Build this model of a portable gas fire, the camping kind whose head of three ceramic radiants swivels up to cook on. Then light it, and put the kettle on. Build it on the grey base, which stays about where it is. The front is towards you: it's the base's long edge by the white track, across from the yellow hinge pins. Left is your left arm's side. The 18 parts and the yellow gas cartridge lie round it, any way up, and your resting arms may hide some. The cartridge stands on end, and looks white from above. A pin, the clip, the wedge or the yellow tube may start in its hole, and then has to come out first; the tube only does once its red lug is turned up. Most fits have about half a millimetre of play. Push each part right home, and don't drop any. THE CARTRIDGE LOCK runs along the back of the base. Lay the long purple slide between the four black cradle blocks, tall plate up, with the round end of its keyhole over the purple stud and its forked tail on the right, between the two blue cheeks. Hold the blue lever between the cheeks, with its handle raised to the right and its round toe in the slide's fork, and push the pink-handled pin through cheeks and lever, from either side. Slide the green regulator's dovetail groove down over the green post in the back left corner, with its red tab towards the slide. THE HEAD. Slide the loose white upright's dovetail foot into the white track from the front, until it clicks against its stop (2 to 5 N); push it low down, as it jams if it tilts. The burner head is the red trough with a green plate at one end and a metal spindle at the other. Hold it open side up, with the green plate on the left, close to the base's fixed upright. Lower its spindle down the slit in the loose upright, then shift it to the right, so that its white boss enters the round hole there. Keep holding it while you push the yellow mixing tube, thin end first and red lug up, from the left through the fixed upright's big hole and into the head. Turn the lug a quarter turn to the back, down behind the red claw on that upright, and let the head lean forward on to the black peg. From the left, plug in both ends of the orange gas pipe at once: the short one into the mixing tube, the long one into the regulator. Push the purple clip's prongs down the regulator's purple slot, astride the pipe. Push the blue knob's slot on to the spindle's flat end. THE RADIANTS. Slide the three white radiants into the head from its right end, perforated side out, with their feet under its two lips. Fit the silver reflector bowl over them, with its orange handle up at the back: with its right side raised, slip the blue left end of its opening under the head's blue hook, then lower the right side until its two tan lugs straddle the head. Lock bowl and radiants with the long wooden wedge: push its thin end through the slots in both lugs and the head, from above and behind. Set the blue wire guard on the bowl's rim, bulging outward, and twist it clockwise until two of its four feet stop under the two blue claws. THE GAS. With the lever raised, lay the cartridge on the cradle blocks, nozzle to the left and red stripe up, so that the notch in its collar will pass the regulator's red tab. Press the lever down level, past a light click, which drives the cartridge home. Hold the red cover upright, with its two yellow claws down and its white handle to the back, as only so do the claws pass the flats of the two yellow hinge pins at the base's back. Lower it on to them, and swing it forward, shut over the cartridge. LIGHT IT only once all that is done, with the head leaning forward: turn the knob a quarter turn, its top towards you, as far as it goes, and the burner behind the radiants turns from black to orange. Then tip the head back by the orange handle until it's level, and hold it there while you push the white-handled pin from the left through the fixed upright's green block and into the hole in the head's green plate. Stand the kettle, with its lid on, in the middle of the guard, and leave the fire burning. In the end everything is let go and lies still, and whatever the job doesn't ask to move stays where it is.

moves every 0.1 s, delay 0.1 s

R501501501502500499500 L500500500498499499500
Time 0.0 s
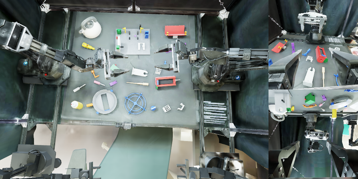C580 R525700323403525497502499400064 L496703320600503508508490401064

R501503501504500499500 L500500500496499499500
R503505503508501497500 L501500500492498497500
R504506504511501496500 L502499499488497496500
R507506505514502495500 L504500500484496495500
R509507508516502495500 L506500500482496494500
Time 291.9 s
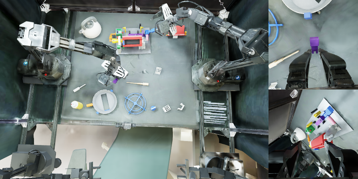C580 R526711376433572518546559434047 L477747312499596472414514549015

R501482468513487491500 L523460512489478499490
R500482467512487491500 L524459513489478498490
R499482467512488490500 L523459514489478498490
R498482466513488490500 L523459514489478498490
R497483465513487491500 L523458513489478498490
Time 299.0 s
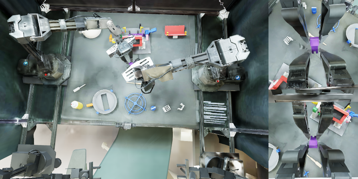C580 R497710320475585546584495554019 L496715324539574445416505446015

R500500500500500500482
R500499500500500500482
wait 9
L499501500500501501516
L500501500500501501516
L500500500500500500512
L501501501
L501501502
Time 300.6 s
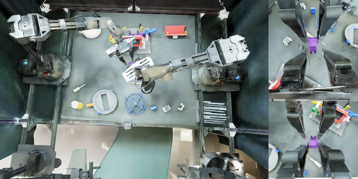C580 R498710320476586546584495554019 L496714324539574445415505447029

hold
hold
L499500501
L497498503
L494492507
L492487511
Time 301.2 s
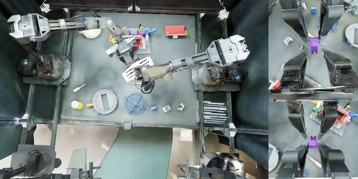C580 R497710320476586546584495554019 L495714324539574445415505447029

L491483514
L492481515
L494484513
L496487509
L499491507
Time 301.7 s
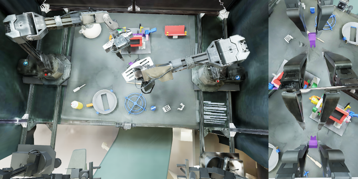C580 R497710320475586546584495554019 L492709328538574444415505448029

L500494505
L501496504
L501496504
L501496504
L501496504
L500497503
L500498502
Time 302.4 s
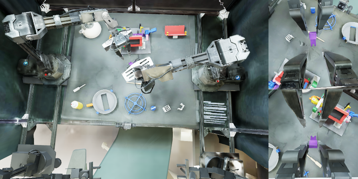C580 R497709320475586546584495554019 L492708329538574445415505447029

hold
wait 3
R499500499499502500490 L496498498
R498500499498503501490 L491495497
R495499497495506503490 L479492494
R493497496493509504490 L467491491
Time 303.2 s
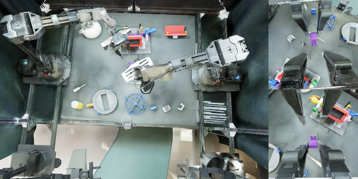C580 R497709319476586545585497553019 L490705329540573445415507447029

R490497497491512505490 L461489492499498503500
R489496497490513506490 L459489495499497504500
R491497498492510505490 L467493497499498504500
R491496497492510505490 L468494502498496505500
R490495497492511506490 L466493506497494506500
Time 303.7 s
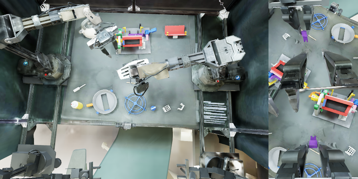C580 R493708318475589538592509539019 L476697327541574446417506444029

R491495497493511505490 L468494508497493505500
R491493498493511506490 L468495513497493506500
R490491498493511506490 L468495517497492507500
R490491498494510506490 L469496518496492507500
R490489499494510507490 L472497523496492506500
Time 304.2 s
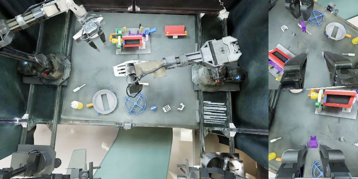C580 R488706316472590533595521522019 L463690333543575449424500435029

R490486499494510508490 L474498528496492507500
R490486499495510509490 L476499528496492507500
R490483499495510509490 L480499532496492506500
R489481498495509510490 L483500536496492505500
R490481498496508510490 L486503537496492505500
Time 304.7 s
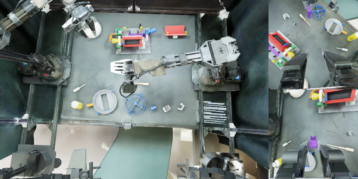C580 R484700315467589531594533507019 L452687346544576452433492426029

R491479499495508510490 L490508539496492505500
R491474499494508511490 L492511540496492506500
R491471499494508512490 L493512540496492505500
R492466499493508513490 L495516540496492505500
R494461499492507514490 L497520540496492505500
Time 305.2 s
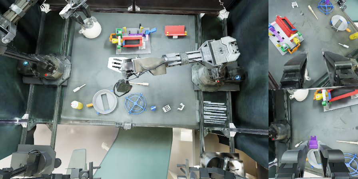C580 R480694315459586529589545493019 L447688363546577456445485418029

R495458499491506514490 L499521536496494505500
R497454501490507515490 L501524535497494505500
R499450502489507515490 L503528535497493504500
R500456502490506513490 L503525528497494503500
R501454504489505513490 L505529525497495503500
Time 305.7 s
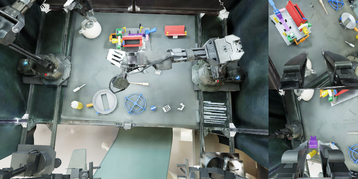C580 R478682314448582525580557481019 L447695377546578458455480413029

R502452505488505513490 L507533525497495503500
R503455506490504512490 L506530521497496503500
R503456512492505511490 L506532519497497502500
R502456515492505511490 L508536519498498502500
R503458517493505511490 L508536517
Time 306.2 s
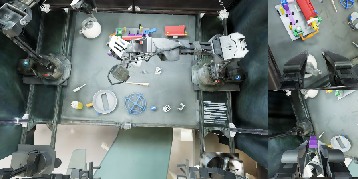C580 R477666317437576518569565468019 L450707387547579460463476410029

R503458522494505510490 L509537514
R503459526495506510490 L509538512
R503460528497506509490 L509538511
R504465532498507508490 L508535507
R504470533498507507490 L508532503
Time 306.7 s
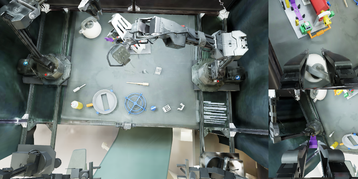C580 R478652327430569519558570459019 L453721394547579461464476410029

R503474534499507507490 L507530501
R504479536499508505490 L506525498
R505482537499509504490 L504520495
R506484537500509503490 L503516493
R508489539500511502490 L502513492
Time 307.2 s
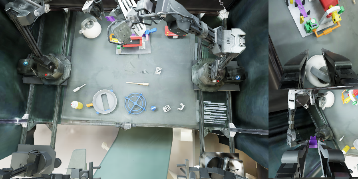C580 R480642343428564527547574452019 L455728397547579462465477409029

R509494541500512501490 L501510492497501501500
R508497537499512500490 L501509492497501501500
R507503538498513500490 L501509491497501501500
R507509539498514499490 L501507493
R506510534498512499490 L501504496
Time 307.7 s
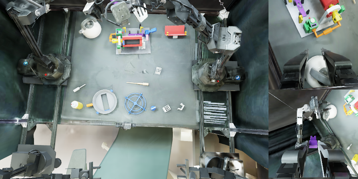C580 R484641359434564539539574445019 L456730396547579460465475410029

R504514535496512499490 L500502499
R502516535495513499490
R502517534495512499490
R500520532494511500490
R498522531493511501490
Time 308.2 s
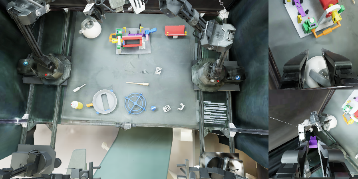C580 R485648373443568546531569435019 L456731395546579460465475410029

R495524529492511501490
R493526528492509502490
R492528526491508502490
R492525522491507502490
R490528520490507502490
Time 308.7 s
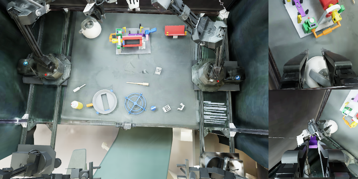C580 R483661385450574545521561424019 L456731395546579460465475410029

R489528519490506504490
R491524515491505504490
R491526515491505504490
R489533514489504503490
R490531512490504503490
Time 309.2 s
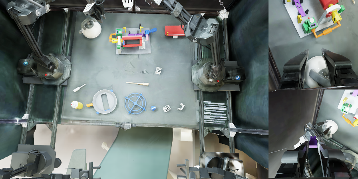C580 R479671392450577540513552416019 L456731395546579460465475410029

R490531510489504502490
R490534508488504502490
R490529504489504502490
R492527502490504501490
R492531498489504500490
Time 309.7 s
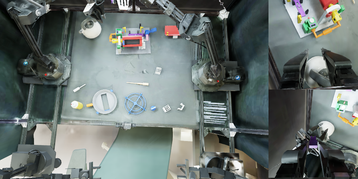C580 R474689396451582529508537407019 L456731395546579460465475410029

R493527498490504500490
R496529495490504498490
R498531492490504496490
R499529490490503496490
R501530486490503494490
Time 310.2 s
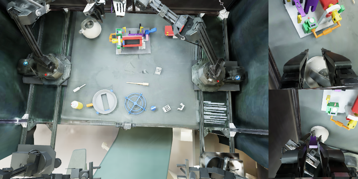C580 R472705394457588518505522403019 L456731395546579460465475410029

R503531483490503493490
R503531481490502492490
R503528480491501493490
R502524481493500494490
R501518484494500496490
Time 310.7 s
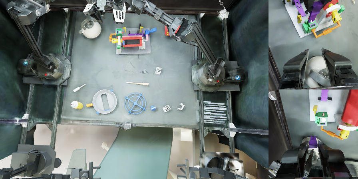C580 R474719390468594507503509400019 L456731395546579460465475410029

R501516485495500496490
R501509488496501497490
R501508489497500498490
R500506490
R500506491498500499490
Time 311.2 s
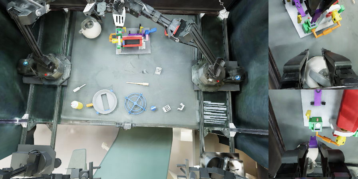C580 R475726386473596502503503400019 L456731395546579460465475410029

R499502492
R499502491498500499490
R499503492
R498502492
R497499494
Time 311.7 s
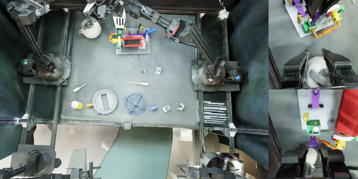C580 R476729385475597501503502400019 L456731395546579460465475410029

R498498494
R498497494
R498497493
R498497494
R498496495
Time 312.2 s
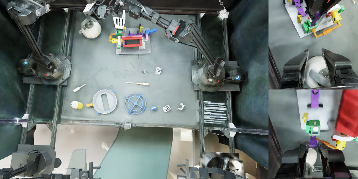C580 R475730385475597500503501400019 L456731395546579460465475410029

R499495497
R499495499
R500495501
R500495501
R500494501
R500494500
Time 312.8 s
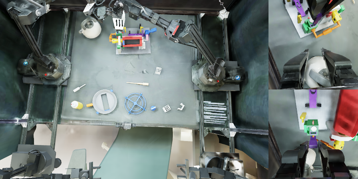C580 R475730384475597500503500400019 L456731395546579460465475410029

R500496501
R500498501
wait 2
R500501500 L500501499
R501502501500501499490
R501504500500501498490 L499502499
R500506500500501497490 L499502498
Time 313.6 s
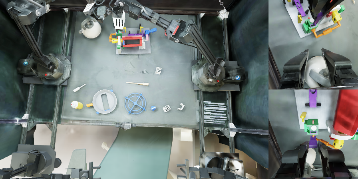C580 R475729384475597500502501400019 L456731395546579460465475410029

R499506501 L499503498
R499511500 L500503498
R499513500 L499502498
R499512499 L499501498
R499512499 L499501498
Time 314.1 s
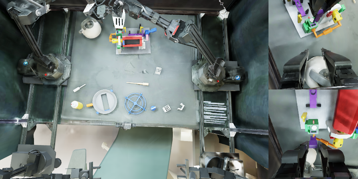C580 R475728384476597501501501400019 L456732395547579460465475410029

R499513499
R499513499
R500509500
R499504500
hold
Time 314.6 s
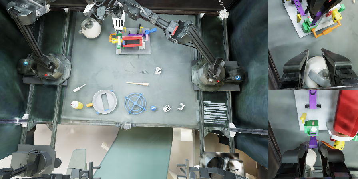C580 R475731384477597500501501400019 L456732395546579459465474410029

hold
hold
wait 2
R500500500
R500501500500500499490
R500503500
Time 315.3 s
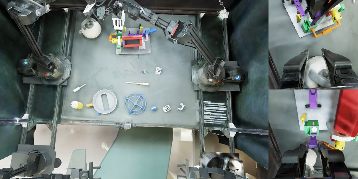C580 R475731384477597500501501400019 L456732395546579459465474410029

R500504499
R500505499
R501505499500500499490
R502505498
R502505499
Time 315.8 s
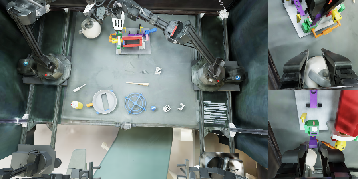C580 R475731384477597501501501400019 L456732395546579459465474410029

R502505499
R502504499
R502504500
R502504500
R501502500
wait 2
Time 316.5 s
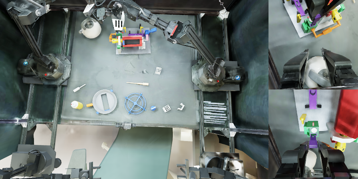C580 R475732384478598500501501400019 L456732395546579460465475410029

hold
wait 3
R501501501
R500502501
R500503500
R500503500
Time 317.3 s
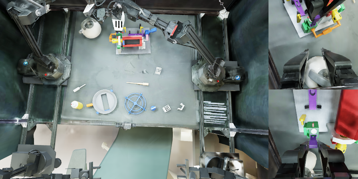C580 R475734384479598500501500400019 L456732395546579460465475410029

R500504500
R500504501
R500504500
R500503501
R500501501
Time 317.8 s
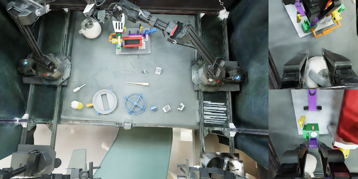C580 R475738384479598500501500400019 L456732395546579460465475410029

R500501501
R501504501
R500504501
R500502501
R501502501
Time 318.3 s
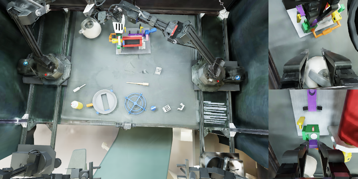C580 R475740384479598500501500400019 L456732395546579460465475410029

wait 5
R500500500
hold
hold
hold
R500500500500500500516
R500500500500500500516
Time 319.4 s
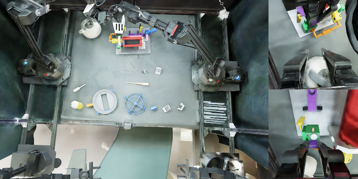C580 R475740384478598500501500400020 L456732395546579460465475410029

R500501500500500500513
hold
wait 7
R501496500
R502492500
R504481499500499500500
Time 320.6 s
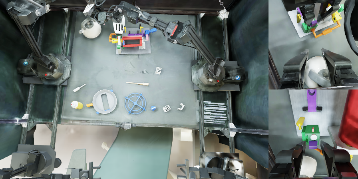C580 R475741383479598500501500400033 L456732395546579460465475410029

R505471499501499500500
R506457495502497499500
R506447491503495499500
R504453491503495501500
R506458482503493500500 L502499498500501501500
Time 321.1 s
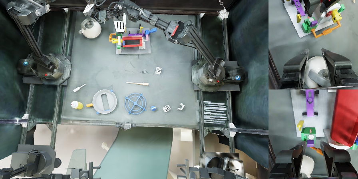C580 R479733381485599499504499400033 L456732395546579460465475410029

R509460477503493499500 L504498495499502501500
R511466476503493498500 L504498495
R512473470503493498500 L509495490497502502500
R515479467503494498500 L512493485496502502500
R514481468502494499500 L514493483497503502500
